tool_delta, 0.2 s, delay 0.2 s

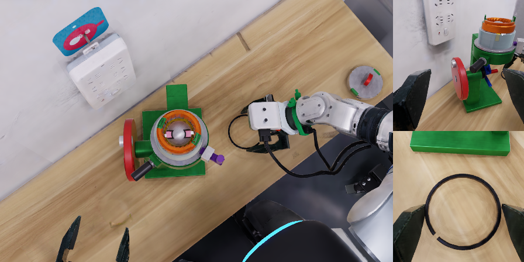R 105 1003 216, -70 71 -9, -12 1 99, 71. L -146 806 15, 25 5 97, 97 0 -26, 70. Camera 1050, 0 98 21, 100 0 0

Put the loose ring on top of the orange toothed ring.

R518501489501501499488 L500500500500500500501
